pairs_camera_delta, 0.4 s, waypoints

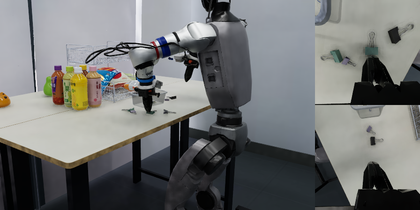R 132 -116 1517, -29 96 5, -55 -20 81, 0. L -34 19 1259, 8 93 36, 86 12 -50, 0. Camera 351, 0 -97 -25

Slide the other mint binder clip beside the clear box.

R: position x=+0 y=+0 z=+0 rotation rx=+0.1 ry=+0.2 rz=-0.3 | L: position x=+10 y=-4 z=+15 rotation rx=-0.6 ry=-0.8 rz=+0.2
